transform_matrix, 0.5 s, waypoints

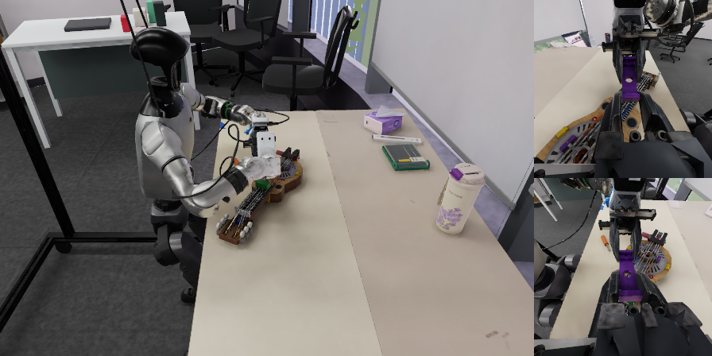R 258 -21 131, -9 85 -52, 100 9 -3, 22. L 255 16 126, 8 -97 -22, -99 -10 4, 22. Camera 257 -963 768, 1 81 -59, 100 -2 0
right matrix: -0.019 0.995 -0.094 0.258 0.522 0.090 0.848 -0.021 0.853 -0.033 -0.521 0.131; gripper: 0.022
left matrix: 0.062 -0.994 0.085 0.255 -0.220 -0.096 -0.971 0.016 0.973 0.041 -0.225 0.126; gripper: 0.022

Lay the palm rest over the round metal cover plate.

right matrix: -0.012 0.995 -0.099 0.257 0.522 0.091 0.848 -0.021 0.853 -0.041 -0.520 0.130; gripper: 0.007
left matrix: 0.062 -0.994 0.084 0.256 -0.220 -0.096 -0.971 0.016 0.973 0.042 -0.225 0.126; gripper: 0.033
